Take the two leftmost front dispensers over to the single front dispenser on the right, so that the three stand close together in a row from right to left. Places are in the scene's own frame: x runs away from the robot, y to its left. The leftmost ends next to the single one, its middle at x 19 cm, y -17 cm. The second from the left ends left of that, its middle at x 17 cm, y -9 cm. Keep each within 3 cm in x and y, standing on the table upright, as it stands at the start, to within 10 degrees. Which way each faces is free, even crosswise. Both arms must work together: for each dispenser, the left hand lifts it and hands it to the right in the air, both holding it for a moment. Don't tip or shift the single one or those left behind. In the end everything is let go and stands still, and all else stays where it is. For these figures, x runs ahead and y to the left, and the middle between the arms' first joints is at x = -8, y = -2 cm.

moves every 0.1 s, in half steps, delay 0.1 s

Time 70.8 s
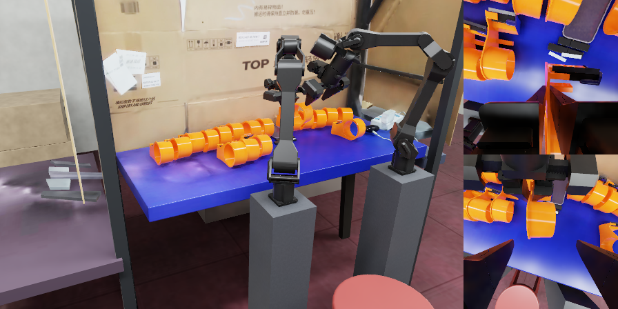C524 R570593568466585540575499566086 L548609583499600496576503565002

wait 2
R491512505
R475542517499500501500
R463568528
R470562524499502501500
R487530512
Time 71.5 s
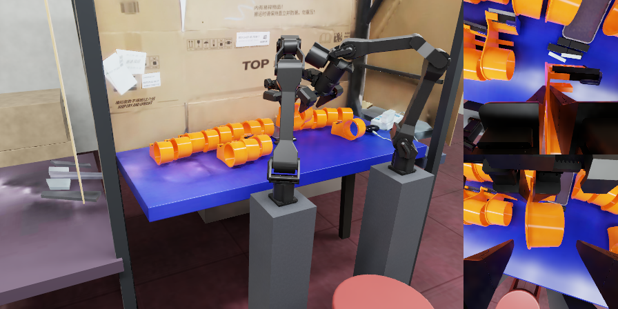C524 R565603573466585540576500565086 L548609583499600496576503565002

R496506501
hold
hold
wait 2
R500498500499500501460
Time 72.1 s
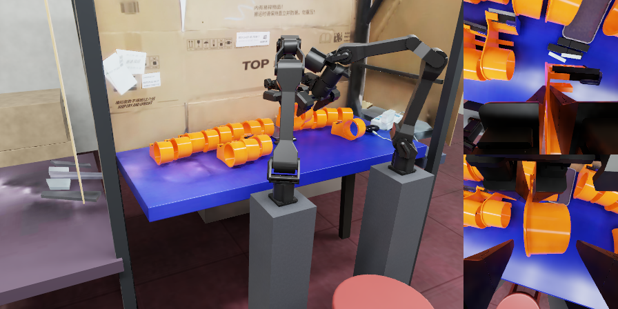C524 R565604573466585540576500565086 L548609583499600496576503565002

R500500500499500501460
R500500500500498500460
R500500500500498500482
R500500500500500500488
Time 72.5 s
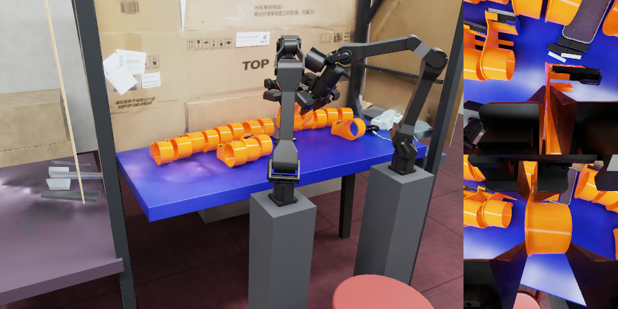C524 R564604573465585539576501565044 L548609583499600496576503565002

R501500501500500500489
R501500501500500500489
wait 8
L500498500500498500540
L500498500500498500540
L501488501501500499540
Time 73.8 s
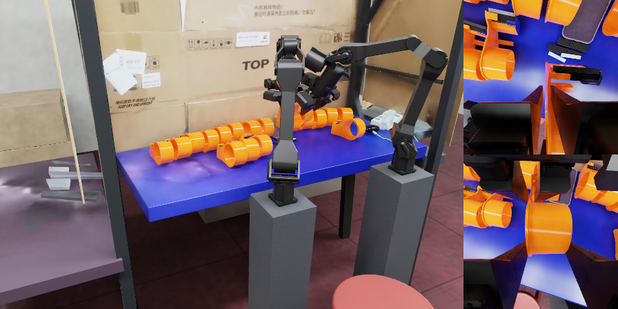C524 R565604573465585539576501565044 L548609583499600496576503565020

L501480501504500499540
L496462501511500498537
L493450501520500498526
L487448501521500497500
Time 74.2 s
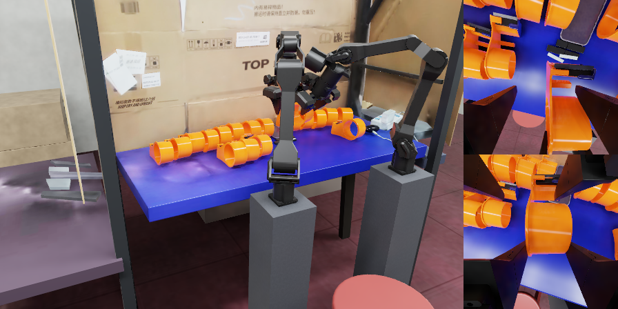C524 R565604573466585539576501565044 L548604583500600501575499566084

L483452502520500498500
L487474501510500499500
L496490501
hold
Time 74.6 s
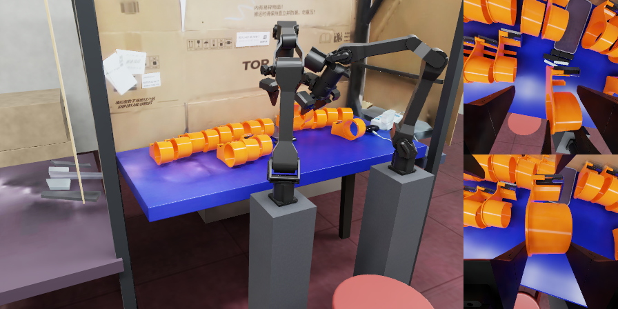C524 R565604573466585539576501565044 L545597583501599512575492565086

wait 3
R507502505
R527514516496502498490
R554526530493502498490
R576540537492504500490
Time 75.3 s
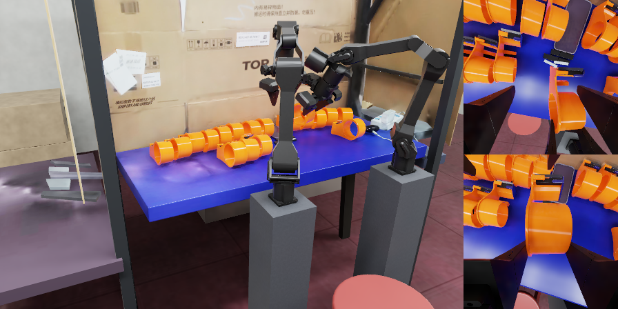C524 R568605575466586538576502565044 L545597583501599512575492565086

R591548536491504502490
R600556531493504504490
R601560523494502505490
R593562511495502510490
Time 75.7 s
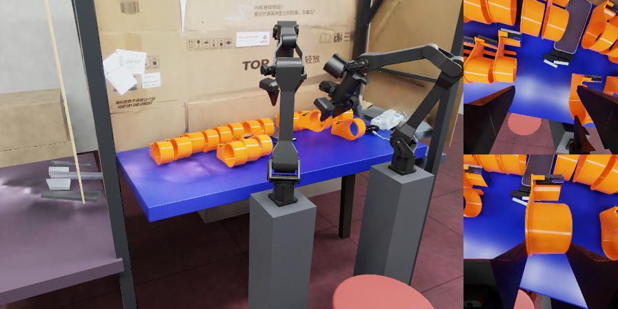C524 R589616582465587534578507562044 L545597583501599512575492565086

R579558502498502510490
R562552498500502508490
R544540495501500507490
R527526497
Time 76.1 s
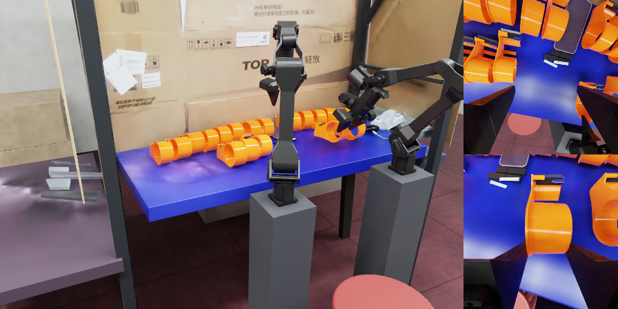C524 R602626582460585533579513560044 L545597583501599512575492565086

R511512498
hold
hold
hold
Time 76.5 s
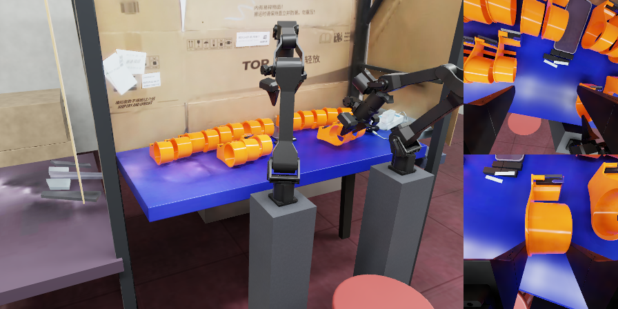C524 R604627582459585534578514561044 L545597583501599512575492565086

hold
R500504500
R501506501
R501508501
R503510500
R503508500
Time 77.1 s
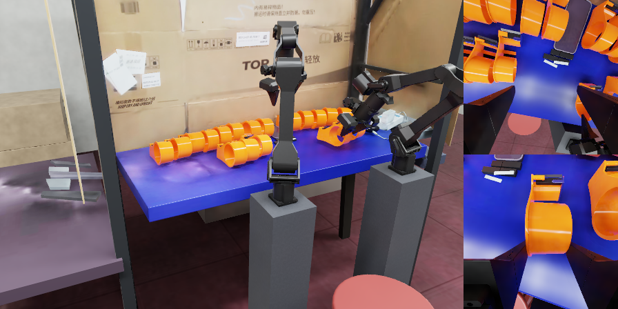C524 R604629582459585534578514561044 L545597583501599512575492565086

R500508500
R500508500
R500510500
R500506500
